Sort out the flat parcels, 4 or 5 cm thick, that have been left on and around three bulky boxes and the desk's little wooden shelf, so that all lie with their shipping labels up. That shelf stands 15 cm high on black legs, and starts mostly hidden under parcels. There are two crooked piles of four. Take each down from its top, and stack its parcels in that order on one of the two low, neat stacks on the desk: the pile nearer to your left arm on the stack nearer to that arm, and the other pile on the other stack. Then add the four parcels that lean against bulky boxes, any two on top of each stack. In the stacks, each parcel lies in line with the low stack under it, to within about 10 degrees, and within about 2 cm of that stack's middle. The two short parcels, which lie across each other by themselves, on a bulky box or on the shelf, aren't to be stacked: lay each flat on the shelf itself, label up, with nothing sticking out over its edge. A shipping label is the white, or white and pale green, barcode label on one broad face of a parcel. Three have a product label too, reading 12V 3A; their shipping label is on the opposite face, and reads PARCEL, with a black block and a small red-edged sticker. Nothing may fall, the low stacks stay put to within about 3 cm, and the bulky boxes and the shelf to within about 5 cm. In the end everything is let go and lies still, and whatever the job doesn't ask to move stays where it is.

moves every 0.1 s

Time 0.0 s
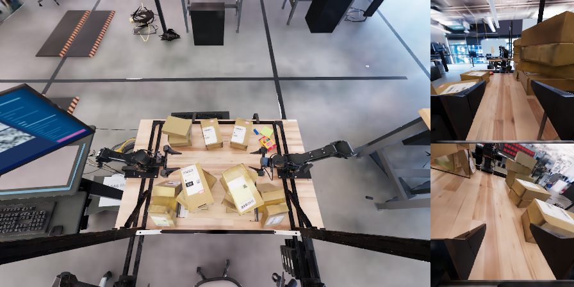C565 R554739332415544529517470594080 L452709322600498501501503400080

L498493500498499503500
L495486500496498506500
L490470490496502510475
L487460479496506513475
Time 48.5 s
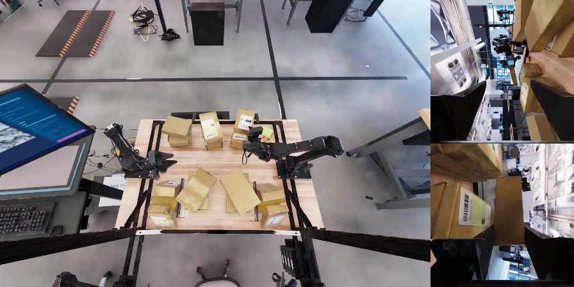C565 R550703367474526593504404528043 L450683317597500524500600501079

hold
R500506499500502500490 L505502491498502504500
R500512498500504499490 L508503481495505508500
R500516498 L513506459487510515477
R500515500 L516508443483513521477
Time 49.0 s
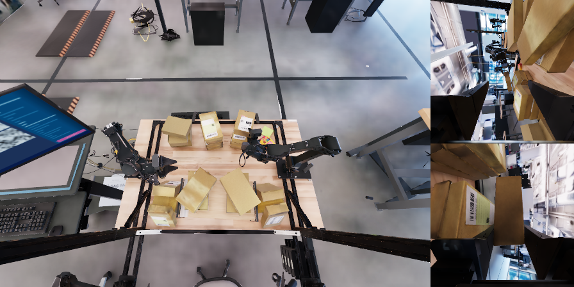C565 R550708367478526594505404528043 L454685306598517514484598491064

R500511500500500500514 L515511430477510525460
R500506500 L513513425475507528470
R500507501494500501511 L509513425474500528460
R501510502489500503500 L508513427474494527474
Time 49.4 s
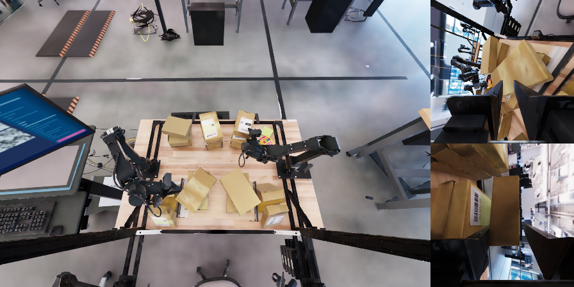C565 R550711367477530593506405532055 L458691275584555496448577464011

R501512502484500504513 L505512439478490522482
R501514502482500505513 L504511450482489519500
R500513502483500504513 L502507464488491513500
R500511502486500504506 L501505475491493509500
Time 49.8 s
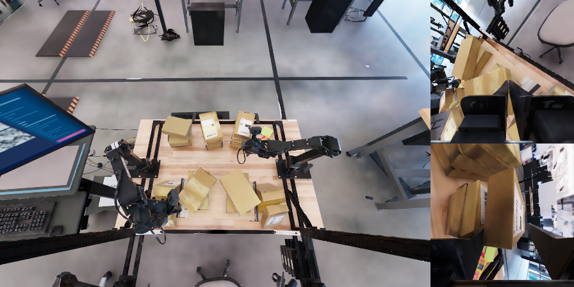C565 R551716368476549584512416553071 L459695257569572493439553441000

R498505494492500502500 L501503488495496504500
R496502485 L500502496
R495500480
R495501479
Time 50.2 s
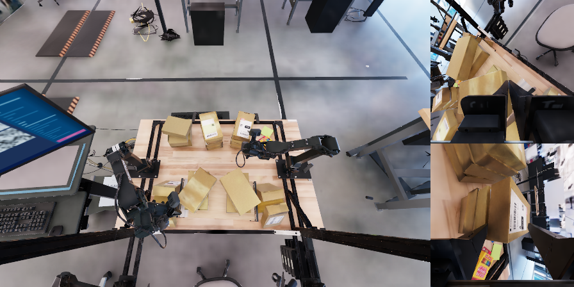C565 R549717362475553581513419557073 L459695255568573492439550438000

R498493473
R502486468
R502490479
R501498494
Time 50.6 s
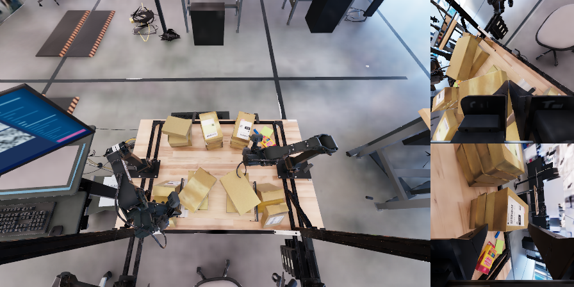C565 R549713353475552582514419556073 L459695255568573492439550438000

hold
hold
hold
hold
L506513497
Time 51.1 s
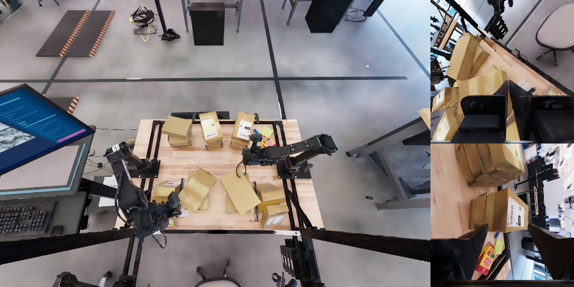C565 R549713353475552582513418556073 L459695255568573492439550438000

L512526493500498500500
L515532496
L514529501
L513516510
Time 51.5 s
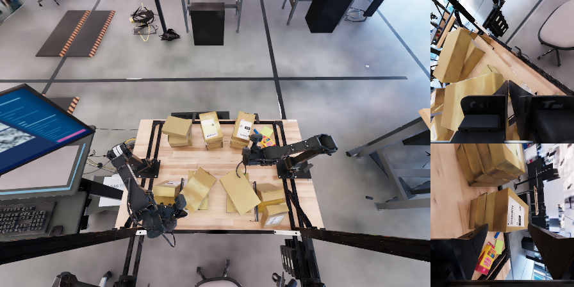C565 R549714353475552582513418556073 L465707255568573494441550437000

L512506516
L513499519
L513499518
L511499516
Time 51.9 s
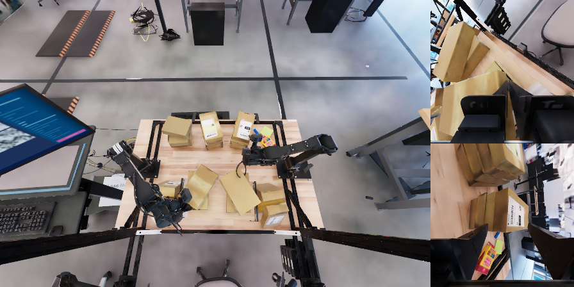C565 R549714353475552582513418556073 L470708261568573494440549437000

L510499514
L505500508
L500500500
L494494495
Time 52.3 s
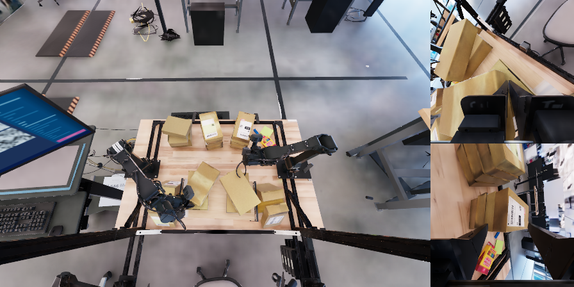C565 R549714353475552582513418556073 L472708264567574493440549437000

L491487494
L488476494
L486469496
L496474510489498502500
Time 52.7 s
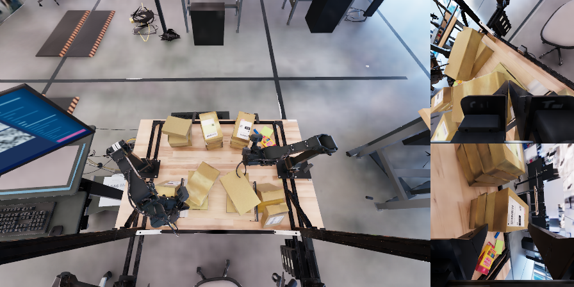C565 R549714353475552582513418556073 L467700261567574494440550437000

L506482523479497504500
L517488544471494504518
L521490558468491503518
L524493569468488500533
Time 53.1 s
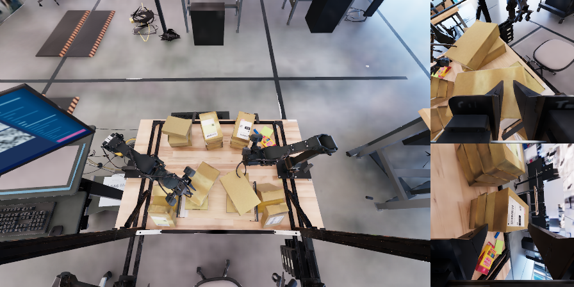C565 R549714353475552582513418556073 L475694281565570471447515417020

L522494570471488497521
L518498572471488495532
L515498573471488493522
L507505564463487498531
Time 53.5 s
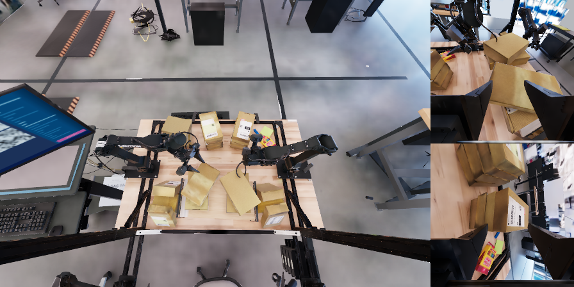C565 R549714353475552582513418556073 L482693307574553460462485409056

L502511555455487504520
L495516535451491513515
L492516521451494517505
L491516508454497521500
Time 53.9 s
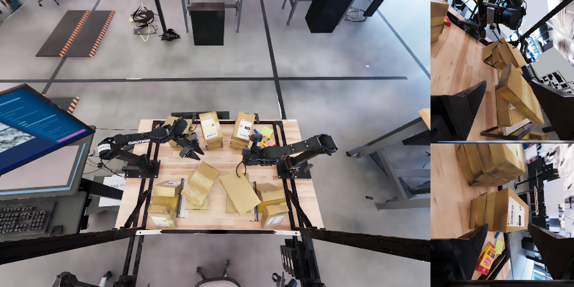C565 R549714353475552582513418556073 L481699323575532442487421440078

L491515504456500522500
L493511498464503519500
L494508496471503516500
L496506495480503512500
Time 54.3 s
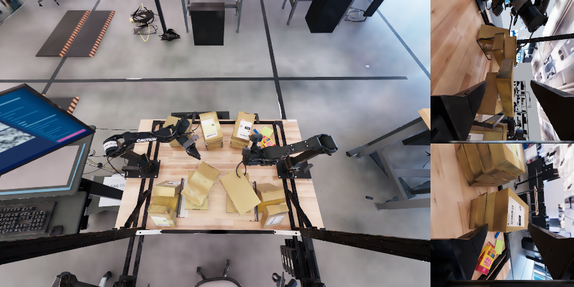C565 R549714353475552582513418556073 L478703323567519428510402483078

L497504497486503508500
L499502499493502504500
hold
hold
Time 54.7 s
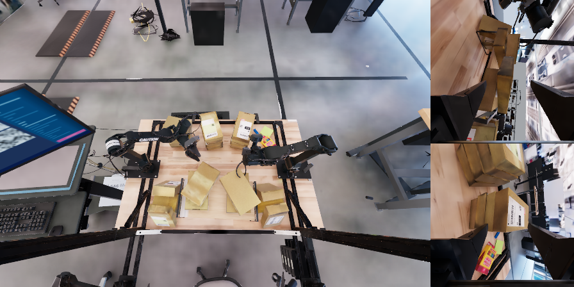C565 R549714353475552582513418556073 L478704322564516425516402492078

hold
hold
L499496497
L497493493
L502496491
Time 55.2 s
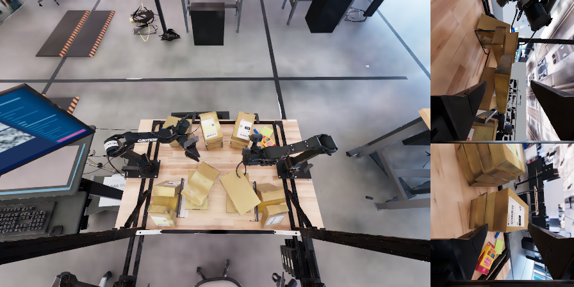C565 R549714353475552582513418556073 L477703321564516425515401492078

L507500490
L513503484
L517504480
L516503482
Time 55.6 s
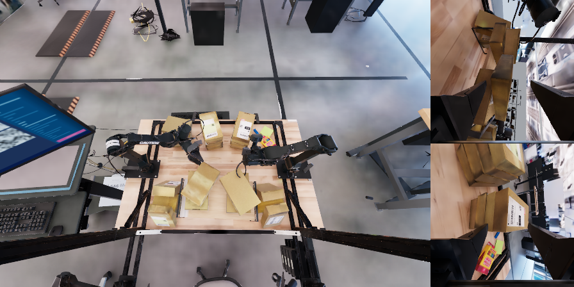C565 R549714353475552582513418556073 L482704314564516425515402492078

L512503486
L507501492500500500488
L503499496500500500488
L501498499500499500479
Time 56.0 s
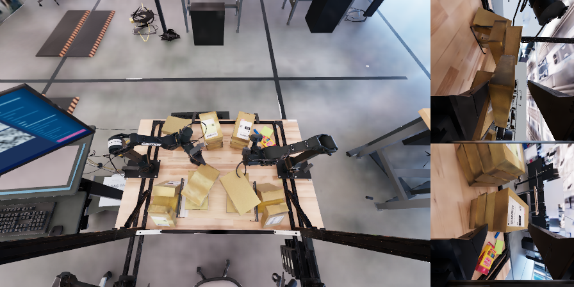C565 R549714353475552582513418556073 L485704311564517425516402491065

L501498499500499500485
L500497500500500500478
L500497500500501500485
L500497500500500500474
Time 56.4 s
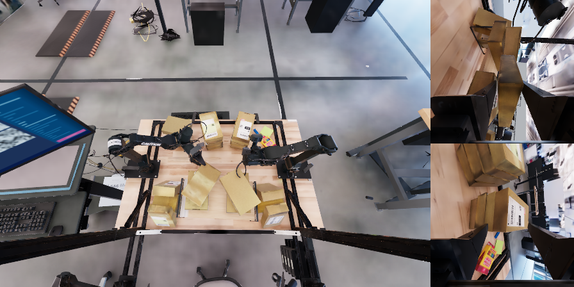C565 R549714353475552582513418556073 L485703311564517425516402492041

L500498499500500500481
L500500499500500500482
L500500500500500499482
L499499500500500500483
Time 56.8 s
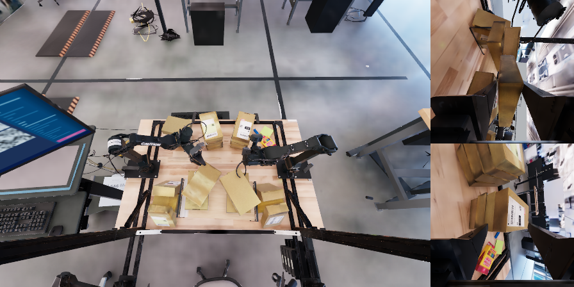C565 R549714353475552582513418556073 L485703311565517426515402491040

hold
L500498499
L501491500
L500485501
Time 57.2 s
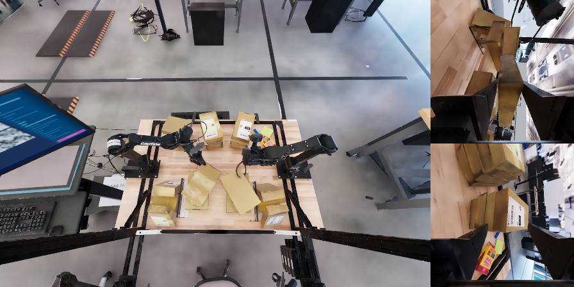C565 R549714353475552582513418556073 L485701311565517426516402491040

L499481500
L500481500
L498474509504499492490
L495466517508497484490
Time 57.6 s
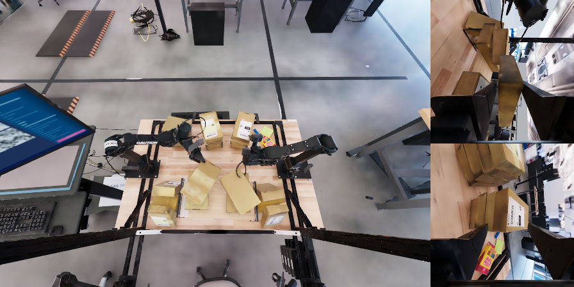C565 R549714353475552582513418556073 L485692313567515427510401489040

L494454531518492473490
L493446540526488466490
L494450544534485464490
L495457541537483465490
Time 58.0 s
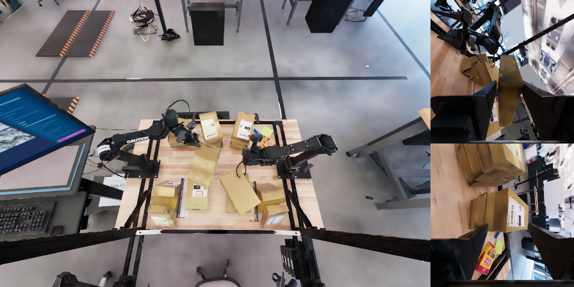C565 R549714353475552582513418556073 L483673329582505443471417452040

L497467536541482468490
L498474533544482470490
L500482530546482475490
L502488527547481478490
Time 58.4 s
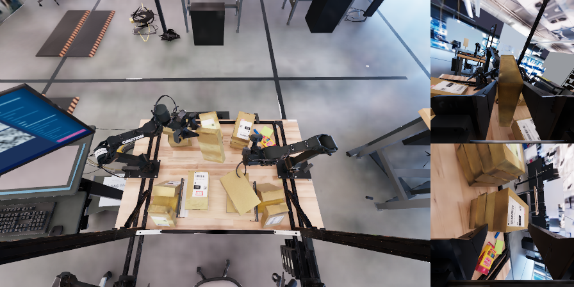C565 R549714353475552582513418556073 L484664342594497465465476409040

L504495524548480482490
L505501523549480484490
L507512522550479491490
L508520522550478496490
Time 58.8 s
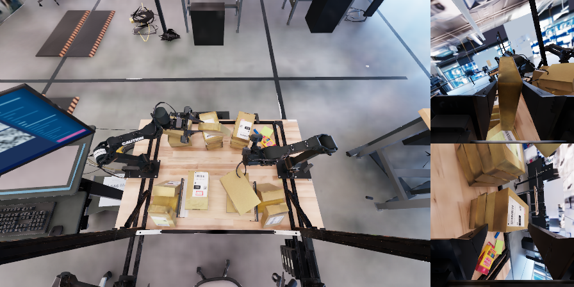C565 R549714353475552582513418556073 L486666351599495489492546411040

L510533522550476504490
L511541522548476509490
L509548521545477516490
L507550519543478520490
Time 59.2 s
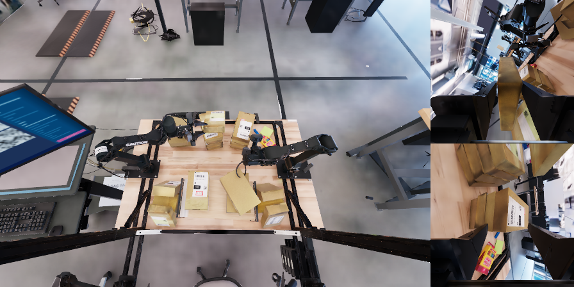C565 R549714353475552582513418556073 L490684359598508520501591459040

L504543515536482521490
L502539513528486520490
L500528510518491515490
L499521506513493511490
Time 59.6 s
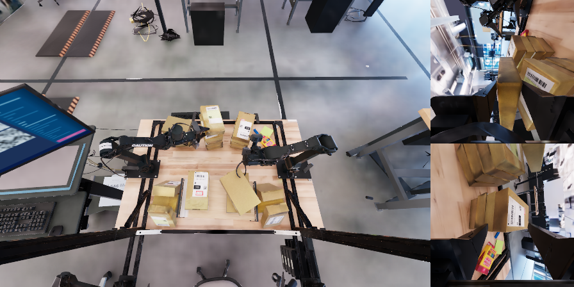C565 R549714353475552582513418556073 L491698363590520540482598493040

L499509504506496506490
L500502501502499502490
hold
hold
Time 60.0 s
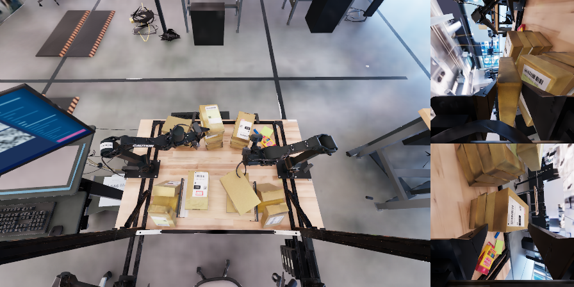C565 R549714353475552582513418556073 L490699364588521543478598497040

hold
hold
R498492491498498505500 L498506497500501500490
R497486483495497508500 L496510494500502500490
R493475466490493512492 L497515496
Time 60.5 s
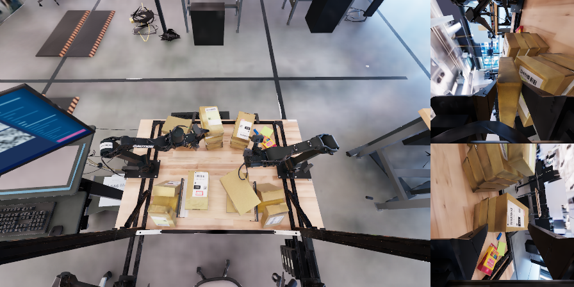C565 R548710348469554578517422561072 L489702363588521541478598497040

R490468453487489515492 L500514498
R489467439490481510479 L500510500500500499514
R489470432494475504483 L500506501
R492475427497471500475 L502503501498500507508
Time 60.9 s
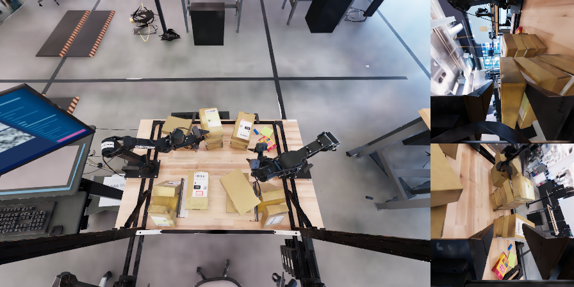C565 R543697323443558558507433574047 L490705363589521541478598497051

R494478427499471499483 L503503501497500515500
R497483425499473500476 L504500501496500521508
R499486424498475500484 L505501501495500524509
R501492423497478500479 L505501501495500521509
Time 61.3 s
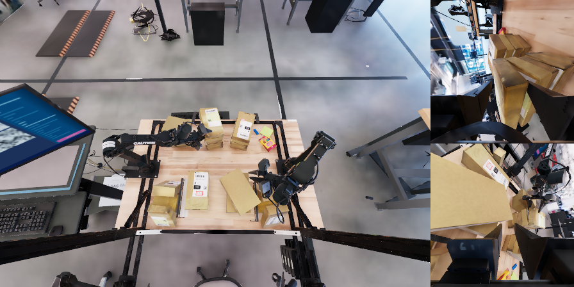C565 R541691293426559532479435573018 L492705363579547539452587491059

R502496422496480500487 L504503501496500518500
R503501424495483501486 L495502499498500510500
R504504427495486501494 L486501497499500504500
R504506439495489501500 L480502496
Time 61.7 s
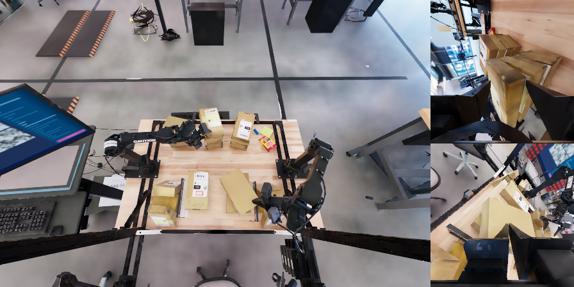C565 R542691263420559510463439570000 L489705362573557538442581489062

R505507449496492500500 L478501496
R504505465497495500500 L474494493
R503504476498496501500 L469487490
R501502489 L480491493
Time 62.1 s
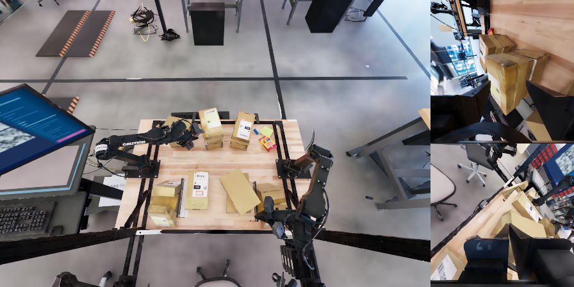C565 R543693249419559502459442570000 L479702360573557538442581489062

R500501497 L493499498
L500502500
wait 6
R488513502500501500500 L501500489495496502500
R477526504 L503499478490492503500
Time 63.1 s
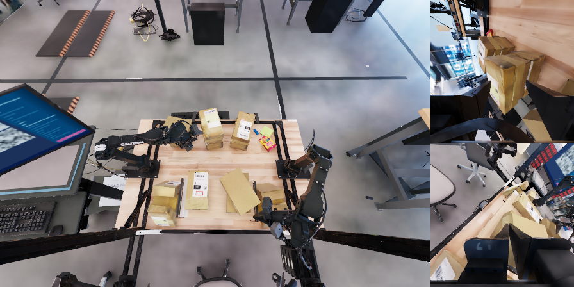C565 R540697250419559503460441570000 L478702356571560537441579485062

R477530505 L505500457484489504492
R483528504 L507499442482487505492
R487516510 L508500429482487505482
R489505515 L507500426484487505486
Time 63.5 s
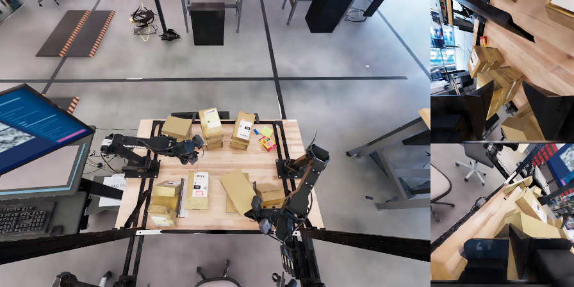C565 R534706253419559503459442570000 L481701332559573533440568457046

R490500518 L505501424487488502479
R490501519 L504501424489488500486
R490500519 L503502424492487497480
R490500519 L501502423493487495486
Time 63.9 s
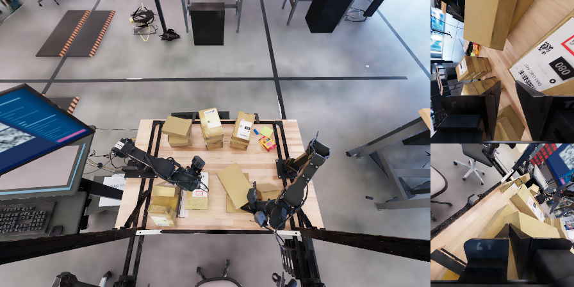C565 R530706261419559502459442570000 L481702301555577533450562439021

R492500515 L499503423494487491483
R493500512 L498504424494487488489
R497500505 L496505426494487485488
R500500500 L495505427493488483494
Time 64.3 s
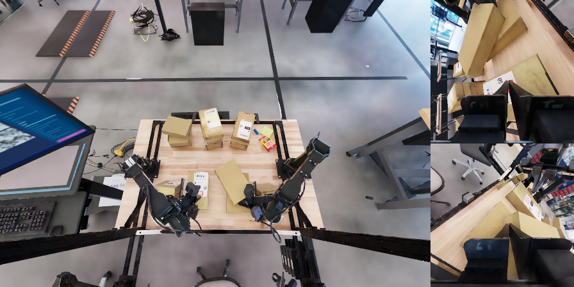C565 R528706265419559502459442570000 L480704270561569537473563427000

R505494495 L495506438494491483500
R508489492 L496506448494493484500
R513479493 L498505465496495488500
R515472495 L498504476496496491500
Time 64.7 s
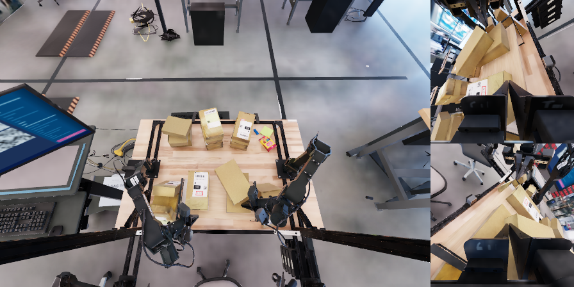C565 R531700262420559502459441570000 L478706251571559539492561421000

R511475502494492498500 L499503488498498496500
R506482508489483497500 L499501496
R505484525488473504516
R507482537488467511516
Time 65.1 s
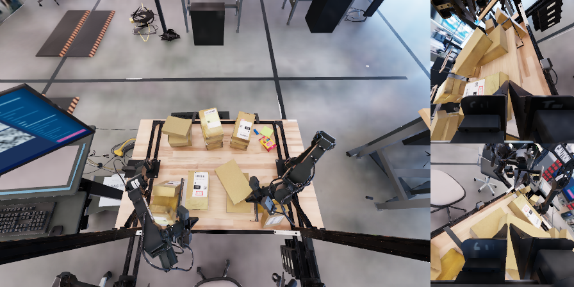C565 R534692270422556473442450565009 L478707249572558539495560420000

R509484551493470523536
R513486557497474532525
R515492562504485538536
R516497562509491540524
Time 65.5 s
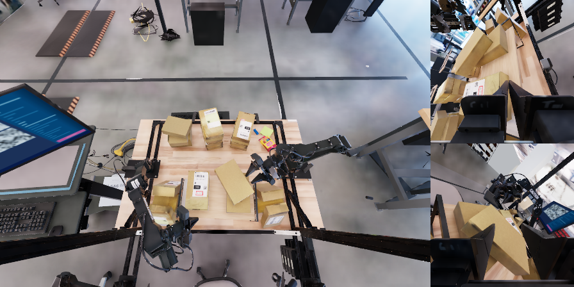C565 R539687293417520448452427548053 L478707249572558539495560420000

R508516561520499537533
R500530561529505535521
R492535547531507526512
R488534534529508518500
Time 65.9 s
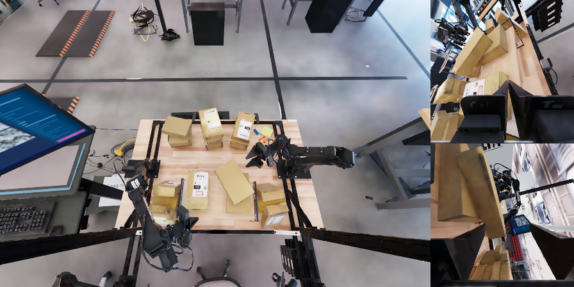C565 R540695314411501454489403520079 L478707249572558539495560420000

R489525519520505510500
R492518513513504506500
R496507505506502503500
R499502501
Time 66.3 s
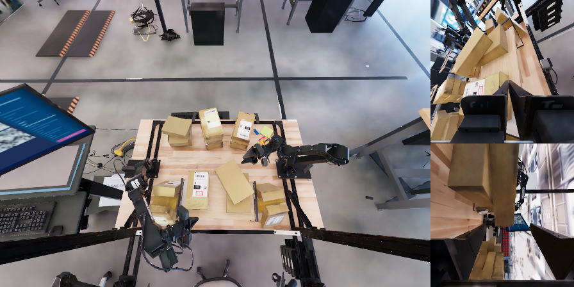C565 R536704320408502460498400500079 L478707249572558539495560420000

hold
hold
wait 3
R494499500500497500500 L508513505
R487499500500495500500 L516526511
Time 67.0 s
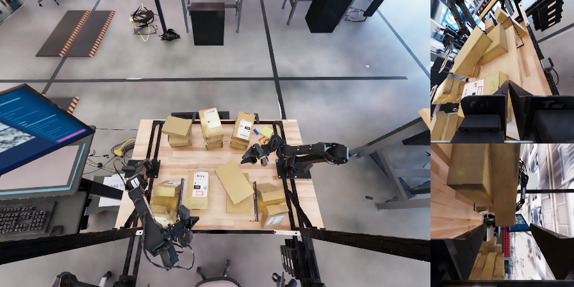C565 R535704320409502458498400500079 L479710251572558539495560420000

R484497500500494500500 L516531513
R485497500500494500500 L511528511
R486498497500496500500 L506516516
R488500494 L502506521
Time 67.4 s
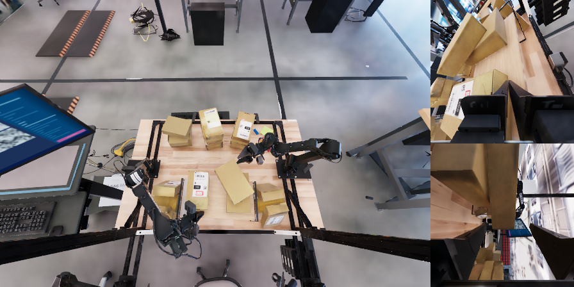C565 R529703319412502452498400500079 L483719257572558539494560420000

R482499490 L500500522
R476499487 L501499520
R478498488 L501500510
R484499491 L500500502
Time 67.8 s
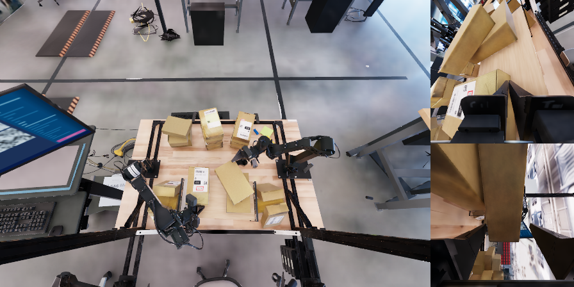C565 R521703315412502452498400500079 L484719263572558539494560420000

R491501496500500500491 L497495493
R496501498500500500491 L496489489
R499502499500500500484 L492478487
R499502499500500500489 L489472488
